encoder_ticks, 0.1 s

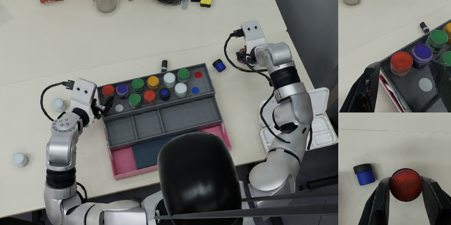R joints -69 -50 33 40 59 65 3, 426 -257 77, 57 5 -82, 9 -100 0, 32. L joints -28 50 10 -21 -45 68 -24, 353 165 137, 72 -51 -47, -56 -83 4, 56. Camera -66 72 950, 37 -8 -92, -20 -98 0
1264,1476,2420,2504,2724,2786,2079,32,1725,2615,2160,1814,1535,2818,1773,56

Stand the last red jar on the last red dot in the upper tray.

1204,1407,2455,2343,2747,2889,2176,22,1680,2627,2209,1930,1547,2935,1881,56
